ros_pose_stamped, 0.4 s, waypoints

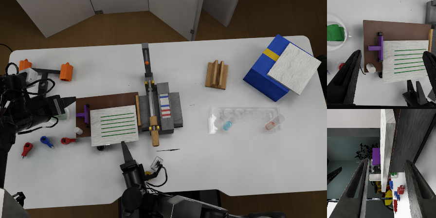R 297 146 69, 96 26 -5, -4 -1 -100, 41. L 408 302 222, 52 -26 -82, 6 -94 34, 80. Camera 159 29 895, 30 -2 -95, -6 -100 0
right_pose: {position: {x: 0.2975, y: 0.1463, z: 0.0686}, orientation: {x: -0.575, y: 0.439, z: -0.420, w: 0.548}}
right_gripper: {position: 0.0410}
left_pose: {position: {x: 0.4075, y: 0.3018, z: 0.2216}, orientation: {x: 0.950, y: 0.073, z: 0.259, w: 0.159}}
left_gripper: {position: 0.0797}

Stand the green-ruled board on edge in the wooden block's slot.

right_pose: {position: {x: 0.3228, y: 0.1512, z: 0.0673}, orientation: {x: -0.574, y: 0.440, z: -0.421, w: 0.547}}
right_gripper: {position: 0.0399}
left_pose: {position: {x: 0.4075, y: 0.3019, z: 0.2214}, orientation: {x: 0.950, y: 0.073, z: 0.258, w: 0.159}}
left_gripper: {position: 0.0804}
